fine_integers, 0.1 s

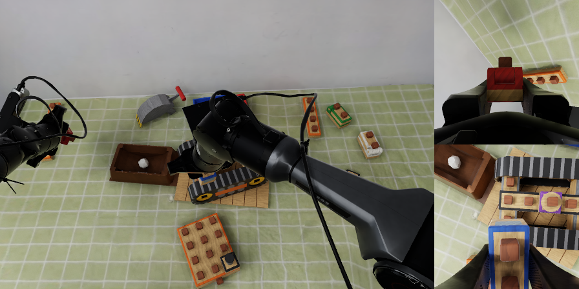R 313 57 166, 26 22 -94, 39 -92 -10, 31. L 439 410 116, 68 16 -71, -68 52 -53, 31. Camera 13 -3 711, 54 5 -84, 1 -100 -5
31321,5653,16636,-28883,-5653,-4528,3112,43904,41020,11563,-12322,20413,-2942,3138

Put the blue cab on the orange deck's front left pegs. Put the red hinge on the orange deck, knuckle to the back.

28913,8937,16676,-28663,-5535,-4601,1704,42430,39443,12575,-13732,20019,-4162,1744
